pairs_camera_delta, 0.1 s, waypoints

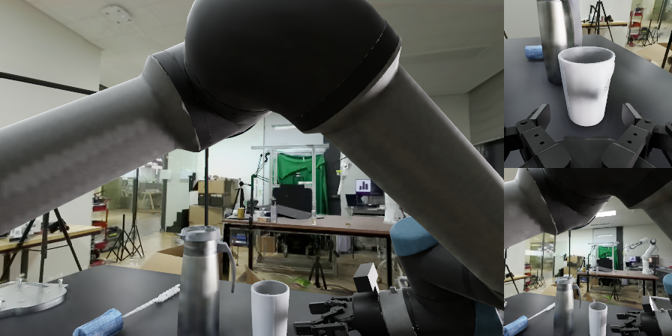R 112 310 508, -81 33 47, 52 7 85, 85. Camera 350, 1 -100 8

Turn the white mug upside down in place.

position x=-5 y=+27 z=+2 rotation rx=+4.1 ry=+1.2 rz=+6.4 grip=+1
